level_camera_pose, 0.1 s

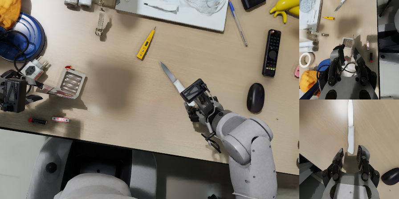R 274 809 -20, -28 88 37, 80 0 60, 44. L -171 726 9, 80 60 3, -12 20 -97, 25. Camera 857, 17 99 -2, 99 -17 0
R569702245472588537580500560044 L457681252580560503488520403025

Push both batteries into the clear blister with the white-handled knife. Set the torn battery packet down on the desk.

R569702245472589537579500561043 L457682251579561500484521403024
